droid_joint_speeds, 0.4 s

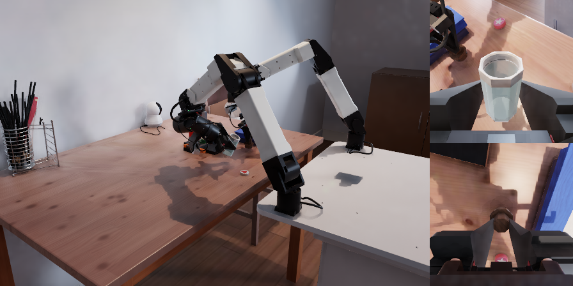R joints 35 124 97 -64 2 28, 333 -64 51, 1 -1 -100, 14 -99 1, 21. L joints -14 125 90 -71 52 -46, 317 84 73, -36 -73 -58, -74 60 -30, 37. Camera -343 1109 502, 55 -77 -33, -81 -58 1

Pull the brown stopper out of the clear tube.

[0.00, 0.00, 0.00, 0.00, 0.00, 0.00, 1.00, 0.00, 0.00, 0.00, 0.00, 0.00, 0.00, 1.00]
